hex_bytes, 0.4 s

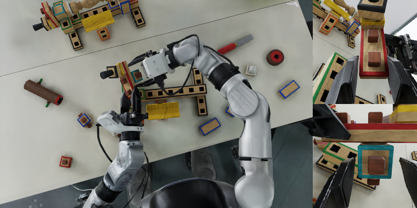R -59 687 196, -86 46 -23, -39 -28 88, 50. L -70 670 149, -2 7 100, 73 -68 7, 31. Camera 834, 0 99 17, 100 0 0

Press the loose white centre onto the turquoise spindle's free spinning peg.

7F87FB7B08008008006328028057FF7FA806804FFF
